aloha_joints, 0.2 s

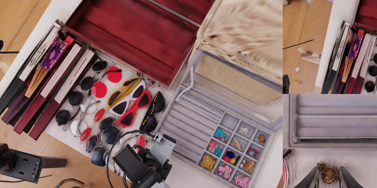R joints 56 85 39 -35 24 66, 176 -116 20, 42 -6 -90, -12 -99 2, 26. L joints 12 76 99 -83 7 11, 272 372 317, 51 5 -86, 10 -100 0, 98. Camera 139 -82 1093, 18 7 -98, 35 -94 0
[0.214, 1.334, 1.735, -1.446, 0.121, 0.198, 1.00, 0.970, 1.486, 0.677, -0.607, 0.417, 1.159, 0.26]

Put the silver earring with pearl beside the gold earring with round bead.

[0.214, 1.334, 1.735, -1.446, 0.121, 0.198, 1.00, 0.965, 1.409, 0.723, -0.686, 0.418, 1.152, 0.27]
